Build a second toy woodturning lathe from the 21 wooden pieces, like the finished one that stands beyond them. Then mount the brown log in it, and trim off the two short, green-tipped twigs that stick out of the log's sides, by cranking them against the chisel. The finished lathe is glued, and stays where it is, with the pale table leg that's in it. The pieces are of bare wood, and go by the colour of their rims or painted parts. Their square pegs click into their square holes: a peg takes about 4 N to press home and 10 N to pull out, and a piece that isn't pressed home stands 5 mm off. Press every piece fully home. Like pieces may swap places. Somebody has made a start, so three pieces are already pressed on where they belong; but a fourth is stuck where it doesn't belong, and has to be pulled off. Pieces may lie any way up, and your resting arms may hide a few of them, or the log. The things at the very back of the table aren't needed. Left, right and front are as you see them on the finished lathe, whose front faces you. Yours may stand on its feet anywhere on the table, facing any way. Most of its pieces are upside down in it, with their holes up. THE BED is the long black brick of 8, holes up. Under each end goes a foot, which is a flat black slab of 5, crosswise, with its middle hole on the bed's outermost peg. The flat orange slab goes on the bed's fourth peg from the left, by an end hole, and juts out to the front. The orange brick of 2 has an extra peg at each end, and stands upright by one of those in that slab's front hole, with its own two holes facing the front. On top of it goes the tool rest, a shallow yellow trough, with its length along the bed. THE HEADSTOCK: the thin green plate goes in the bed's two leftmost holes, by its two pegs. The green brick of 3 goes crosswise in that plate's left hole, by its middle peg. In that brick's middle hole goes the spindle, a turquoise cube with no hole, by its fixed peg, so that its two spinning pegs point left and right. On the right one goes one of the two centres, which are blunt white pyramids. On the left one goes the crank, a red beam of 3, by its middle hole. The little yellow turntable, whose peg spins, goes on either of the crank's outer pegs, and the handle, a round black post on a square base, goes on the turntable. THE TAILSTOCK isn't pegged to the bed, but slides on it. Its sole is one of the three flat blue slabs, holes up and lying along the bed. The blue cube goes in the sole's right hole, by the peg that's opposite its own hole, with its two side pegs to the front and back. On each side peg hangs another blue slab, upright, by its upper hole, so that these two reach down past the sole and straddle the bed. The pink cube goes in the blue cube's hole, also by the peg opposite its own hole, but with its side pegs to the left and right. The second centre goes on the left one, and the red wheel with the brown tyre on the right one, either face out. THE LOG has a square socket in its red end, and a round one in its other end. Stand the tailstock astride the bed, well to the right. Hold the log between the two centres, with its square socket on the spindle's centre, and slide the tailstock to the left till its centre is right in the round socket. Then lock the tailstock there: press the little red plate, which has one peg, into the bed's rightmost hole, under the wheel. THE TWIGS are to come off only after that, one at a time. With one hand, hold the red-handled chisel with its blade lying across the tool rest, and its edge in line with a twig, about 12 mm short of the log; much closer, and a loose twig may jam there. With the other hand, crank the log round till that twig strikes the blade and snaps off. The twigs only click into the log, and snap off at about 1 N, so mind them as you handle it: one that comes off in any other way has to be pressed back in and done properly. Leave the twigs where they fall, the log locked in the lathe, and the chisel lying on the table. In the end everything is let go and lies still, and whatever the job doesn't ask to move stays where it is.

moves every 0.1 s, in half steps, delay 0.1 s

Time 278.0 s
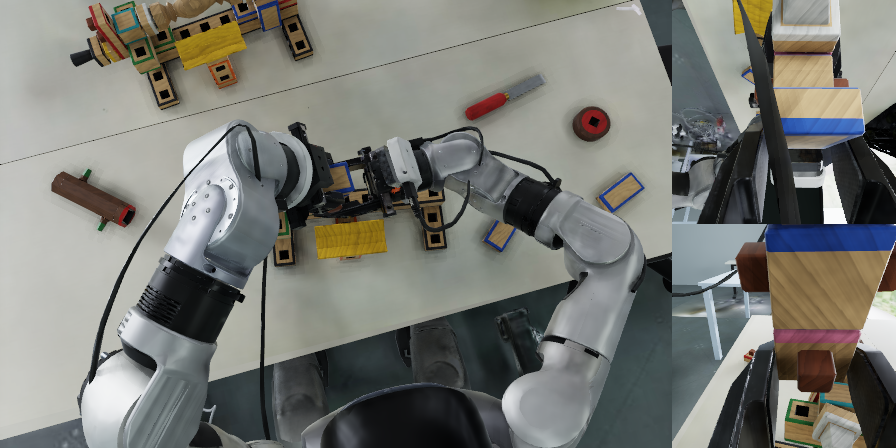C580 R494660288405491471472498596031e571648274 L501646290544589515471498596031e470603240

R499518496 L500508498
R499518496 L500508498
R499518496 L500508498
R501516496 L501506496
R501514496 L501506496
R500512498 L500504498
R500510498
